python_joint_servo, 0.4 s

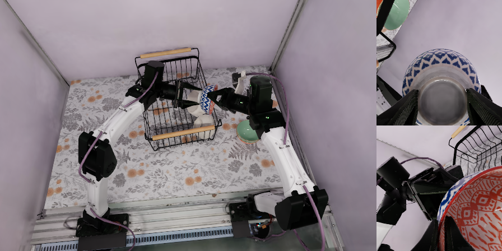R joints 7 71 69 -22 -43 45, 345 -151 348, 59 75 -30, 20 -50 -84, 5. L joints -32 122 114 -22 59 -107, 388 -107 293, -8 -96 -25, 66 -24 71, 49. Camera -128 -38 1000, 48 -3 -87, -9 -100 -2
right.servo_j([0.128, 1.230, 1.211, -0.389, -0.746, 0.789])
right.gripper.move(0.005)
left.servo_j([-0.556, 2.132, 1.992, -0.382, 1.036, -1.860])
left.gripper.move(0.049)

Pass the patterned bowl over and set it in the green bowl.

right.servo_j([0.102, 1.204, 1.255, -0.581, -0.658, 0.503])
right.gripper.move(0.001)
left.servo_j([-0.458, 2.107, 1.969, -0.421, 1.073, -1.806])
left.gripper.move(0.070)
